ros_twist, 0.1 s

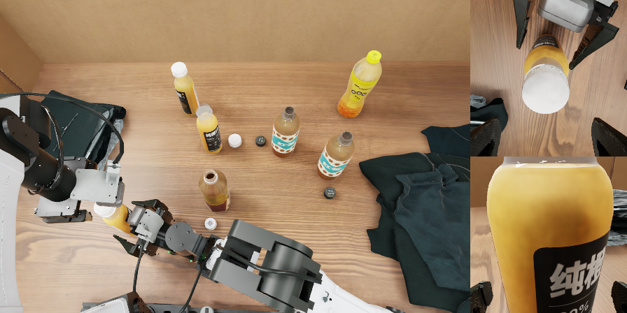R 212 310 74, 32 95 -3, 95 -32 0, 85. L 210 326 225, 0 -1 -100, -100 -7 0, 63. Camera 49 8 752, 44 7 -89, 4 -100 -6

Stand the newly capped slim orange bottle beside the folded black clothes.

right_twist: {linear: {x: -0.041, y: -0.113, z: -0.017}, angular: {x: -0.02, y: 0.03, z: 0.01}}
right_gripper: {position: 0.086}
left_twist: {linear: {x: -0.065, y: 0.085, z: -0.020}, angular: {x: -0.72, y: -0.57, z: 1.09}}
left_gripper: {position: 0.071}
